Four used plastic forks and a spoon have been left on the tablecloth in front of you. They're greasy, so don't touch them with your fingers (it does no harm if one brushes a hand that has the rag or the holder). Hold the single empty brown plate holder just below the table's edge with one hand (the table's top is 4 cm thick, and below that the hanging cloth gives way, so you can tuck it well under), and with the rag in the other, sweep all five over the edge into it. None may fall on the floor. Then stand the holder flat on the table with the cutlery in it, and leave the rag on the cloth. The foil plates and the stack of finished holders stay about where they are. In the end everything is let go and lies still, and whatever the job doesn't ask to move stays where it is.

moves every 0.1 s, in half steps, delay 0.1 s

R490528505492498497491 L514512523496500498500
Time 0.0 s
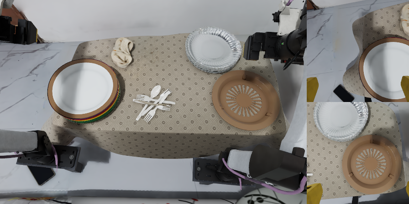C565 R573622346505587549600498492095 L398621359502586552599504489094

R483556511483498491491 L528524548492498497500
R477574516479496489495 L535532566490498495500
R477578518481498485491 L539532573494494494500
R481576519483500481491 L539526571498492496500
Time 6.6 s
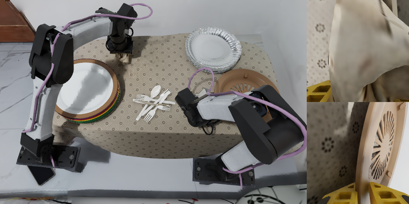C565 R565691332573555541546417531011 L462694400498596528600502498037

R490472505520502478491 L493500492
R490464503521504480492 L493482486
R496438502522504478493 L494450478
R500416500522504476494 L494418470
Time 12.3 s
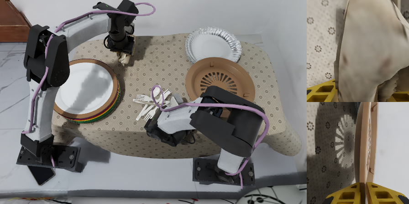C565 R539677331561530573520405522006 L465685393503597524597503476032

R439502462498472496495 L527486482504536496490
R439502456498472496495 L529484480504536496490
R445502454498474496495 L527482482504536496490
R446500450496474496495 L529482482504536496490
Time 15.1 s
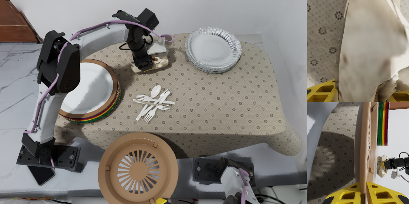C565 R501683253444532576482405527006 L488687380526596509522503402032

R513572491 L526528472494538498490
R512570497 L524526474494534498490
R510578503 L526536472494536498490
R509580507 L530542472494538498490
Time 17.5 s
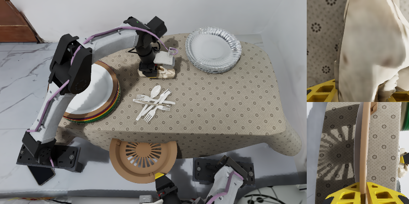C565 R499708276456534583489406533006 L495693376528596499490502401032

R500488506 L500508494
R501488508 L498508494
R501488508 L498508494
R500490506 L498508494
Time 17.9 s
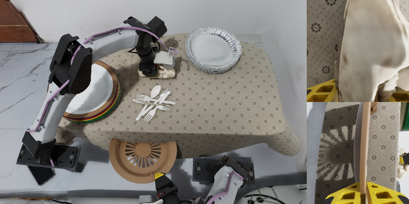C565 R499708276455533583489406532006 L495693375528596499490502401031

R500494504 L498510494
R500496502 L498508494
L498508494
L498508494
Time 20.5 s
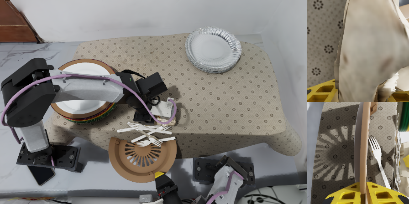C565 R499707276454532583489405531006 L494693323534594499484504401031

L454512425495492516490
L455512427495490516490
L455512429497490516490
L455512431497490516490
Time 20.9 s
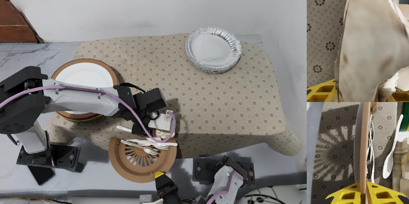C565 R499707276454532583489405531006 L493693312534594498484503401031

L458468445499490514490
L461422465501488512490
L486372527506480498490
L505338576511474485490
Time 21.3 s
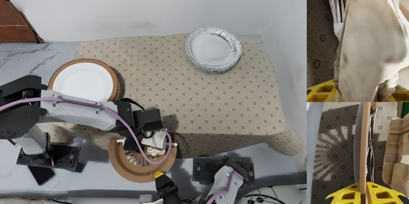C565 R499707276454532583489405531006 L484695299519598492483495402031

L512362577513478481490
L495378593511476487490
L479386598511476491490
L476370618511472489490
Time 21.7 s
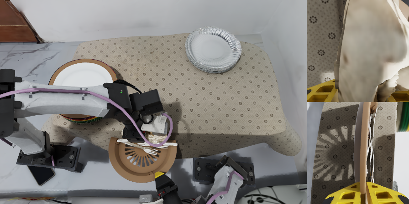C565 R499707276454532583489405531006 L484681307522597494492495400031

L487386597515478485490
L483382593515480487490
L475380596513480489490
L472366616515476489490
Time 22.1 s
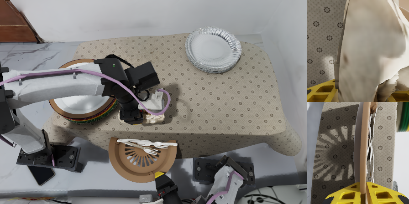C565 R499707276454532583489405531006 L481670319522598496504495400031

L477394598515480489490
L468406589514482495490
L462408591510480497490
L472414578512484495490
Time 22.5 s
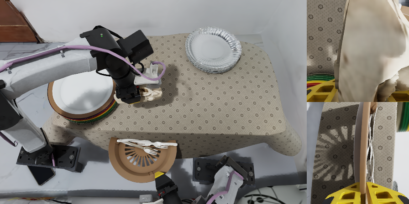C565 R499707276454532583489405531006 L479659332524597499514496401031

L476428560516488493490
L480448524514496495490
L485456515514498495490
L491454521516498493490
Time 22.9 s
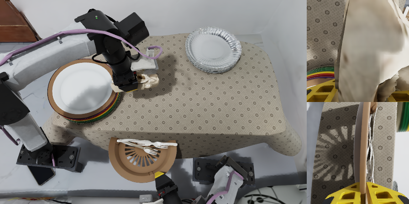C565 R499707276454532583489405531006 L477654339523597500520495402031

L494454523515498491490
L496454522515496491490
L495462516514496493490
L493472513512496495490
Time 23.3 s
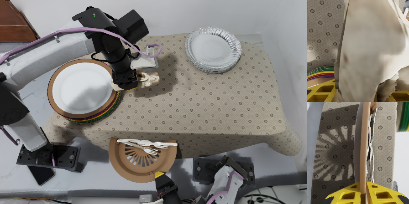C565 R499707276454532583489405531006 L477652339525597502519497402031

L493484511508498497490
L497496508
L498502506
L502504502
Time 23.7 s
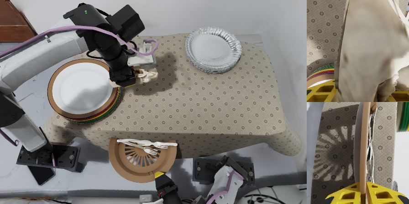C565 R499707276454532583489405531006 L476648341526596507520501402031

L502504500
L502504500
L502504500
L502504500
L502504500
hold
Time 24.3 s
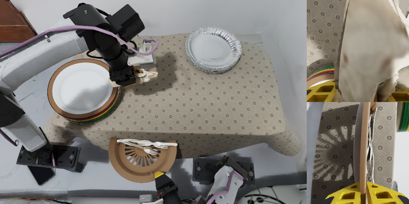C565 R499707276454532583489405531006 L476648341526596507520501402031

L500504498
L500504498
R504500470500494498495 L493508517498486500490
R506500439500488498495 L489514537498472500490
R506502439500490498495 L487514537498470502490
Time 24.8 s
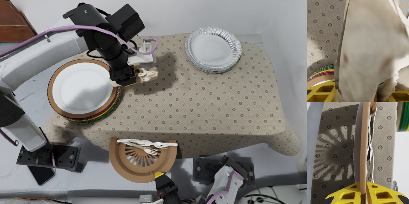C565 R499706275454533582488406531006 L476648342527596508522502403031

R511504433504488496495 L485520543498464502490
R520506440509490491495 L487526547496460502490
R521504456509494491495 L489526541496464502490
R520498446509490491495 L488530549496460504490
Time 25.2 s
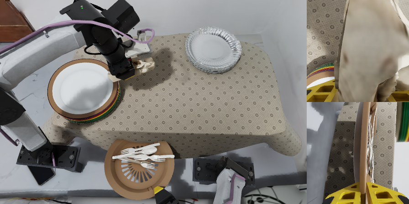C565 R499707262447534577486406531006 L474649349526596512538502407031

R520490442509490491495 L486530551496458504490
R517492455511492491495 L489526543498464504490
R516468467510494493495 L488524549498462502490
R515444485512498493495 L488522553500458500490
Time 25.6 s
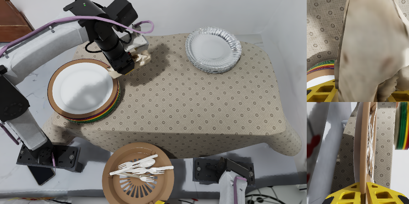C565 R500705251441534573482406529006 L471653355523596515553501415031

R514446495510500495495 L491520547500464500490
R508426493 L490522553500460500490
R506416494 L490522557500458500490
R506428498 L492518549502464500490
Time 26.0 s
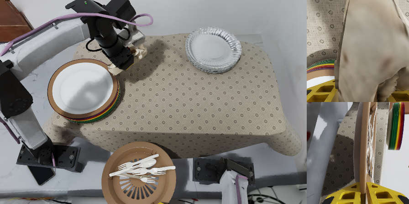C565 R500697251442533574480406526006 L469656361520596518566500425031

R507426512504506498495 L490520555502460500490
R508424524506510498495 L488522559502456500490
R508438524506510498495 L492520551502462500490
R505454548506520498495 L490526555502462502490
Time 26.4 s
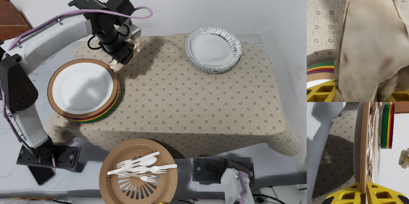C565 R501686251443533575481406527006 L467659368516597521579500438031

R505472572508528497495 L488526555502460502490
R505484574508530497495 L492524553502464502490
R508490578506530500495 L488530555502460502490
R506494578504530502495 L486534557502460502490
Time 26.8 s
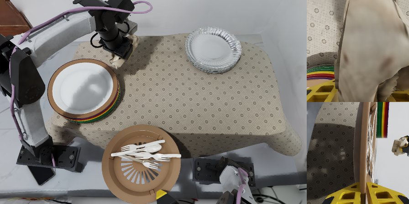C565 R500682261454531583484405527006 L466663374512597522588500452031

R505496574502528502495 L486532553504462500490
R500500576502530504495 L484540557504460502490
R495504575500528506495 L484546559504458502490
R493504569502524506495 L488548557502460502490
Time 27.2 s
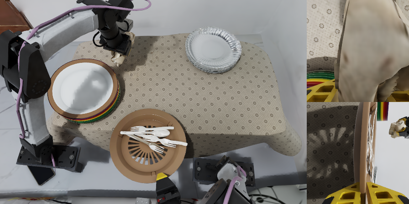C565 R502682275470530591488405527006 L464668381508597524595500467031

R491504573502522506495 L486560557502462502490
R487504571504520506495 L486566557504462502490
R485504571504518504495 L486568557504464502490
R483504571504518504495 L490578549504470502490
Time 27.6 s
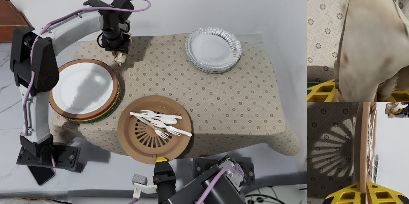C565 R502684288487529595494404528006 L462678388503597525599501483031

R483506573506516502495 L491584543504476502490
R483508571506516502495 L495584536504480502490
R481510576506516500495 L494566525502486502490
R479514574506514500495 L491544515502488504490
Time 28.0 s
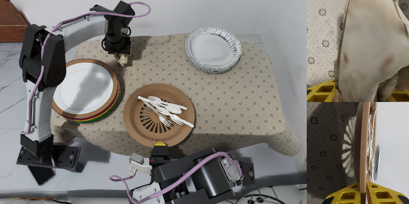C565 R502685301501528596500404528006 L462688394502597526600500493031

R477514568506512500495 L491524509502492504490
R473512544506504500495 L492516505502492504490
R472514534506502500495 L490516503500494506490
R474516532506500498495 L490516499498494506490
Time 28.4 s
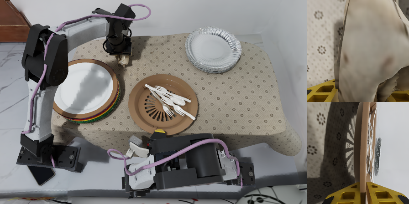C565 R502686311513528595503404528006 L462691396502596527600500495031

R476518532506502498495 L490514499498496506490
R480516532506502500495 L494514498
R480514526506500500495 L496512496
R480510522506498500495 L498506496
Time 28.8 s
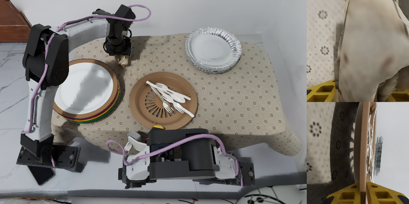C565 R502688316517528594503404528006 L461692396499596527600502497031

R479510520508498499495
R479510520508498499495
R481510519508498499495
R481508517506498502495
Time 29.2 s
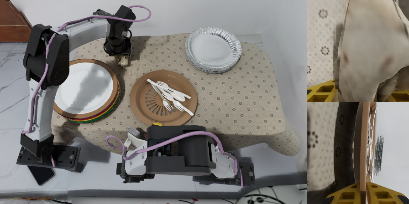C565 R501690318520527594504404527006 L461693396499596527600502497031

R483504511506496502495
R480504505506496502495
R482504503506496502495
R482504503506496502495
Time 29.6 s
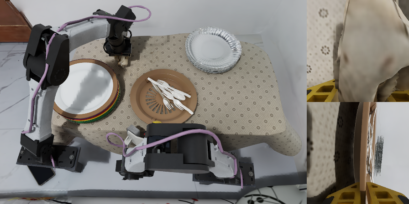C565 R501690320520527594504404527006 L461693396499596527600502497031

R486504503506496500495
R490502503504496500495
R492500503
R494500500
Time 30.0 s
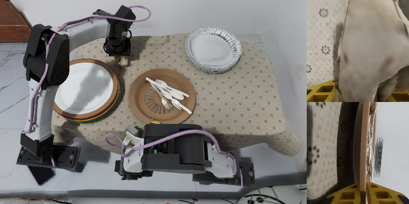C565 R500691320520525595503403525006 L461693396498596527600502497031

R496498500
hold
hold
hold
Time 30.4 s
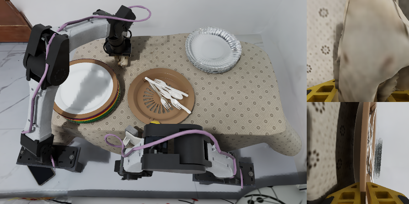C565 R499690320519525595504403525006 L461693396498596527600502497031

hold
R500500500492500503514 L500500502500500498540
R500500500484500505511 L500500502500500498540
R502496502475500508523 L502498500500500498540
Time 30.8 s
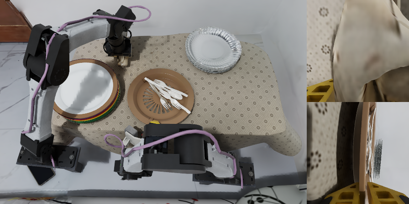C565 R498690320518525595502403525012 L461693395498596527600503497053

R506502502461504511514 L502498502500500498526
R504506496455504511507 L502494500500500498521
R501514488451504510500 L502492500500500498509
R496522466460502507500 L502476496
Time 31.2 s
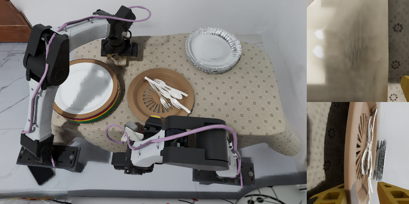C565 R498687322517536592506407536030 L460693395498597526600503497094

R494524446470502504500 L504460494
R493508436478502504514 L503432488
R493494436484504505514 L507408487506500496500
R502490448486508503508 L505398488506498496500
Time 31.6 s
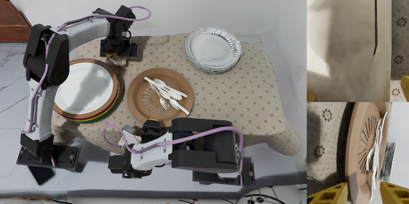C565 R496687316514545588507411545040 L459691393496597523600504497094

R513456459488510501517 L507374481508498493500
R515422463488510499517 L508360473508498495500
R516434471490510501508 L506390473506500496500
R519456479490508503500 L505424480
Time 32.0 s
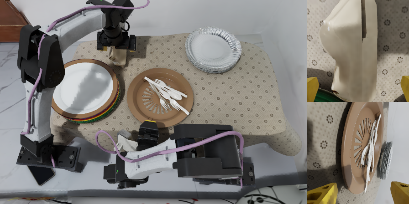C565 R494679311514546588507411546060 L460677392498597525600503498094

R525488486490508499500 L499460484
R523502488490508499500 L499476490
R517504489490508501500 L502476496
R515506487488508503500 L504476498
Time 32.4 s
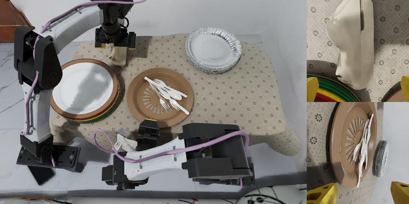C565 R495675310515546588506411545060 L460673390497597524600503497094

R511504489490506505500 L504476500506498496500
R507502491492504505500 L506476500506500498500
R506502496 L504482500
R504504498 L502492502
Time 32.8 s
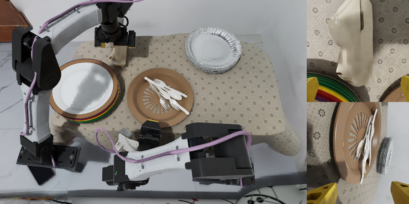C565 R496675308517550585509413549060 L460671390498597526600502498094

R502504500
hold
hold
hold
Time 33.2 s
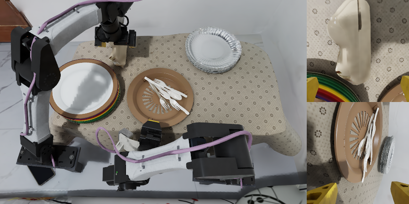C565 R496676308517551585510414550060 L461670390499596527600502497094

hold
hold
hold
hold
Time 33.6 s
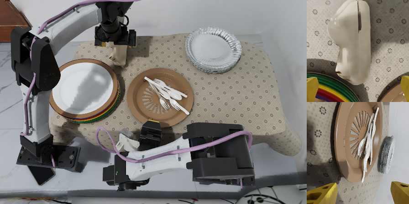C565 R496676308517551585510414550060 L461670390499596527600502498094

hold
hold
hold
hold
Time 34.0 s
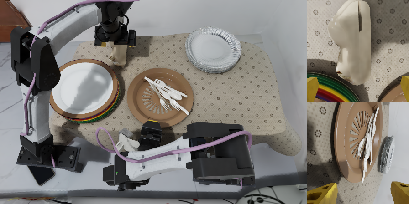C565 R496676308517551585510414550060 L460669390499596527600502498094

hold
hold
hold
hold
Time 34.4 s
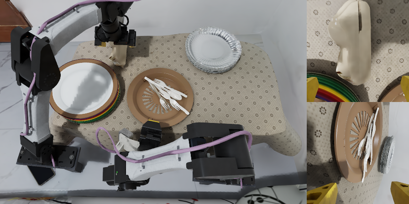C565 R496676308517551585510414550060 L460669390499596527600502498094

done
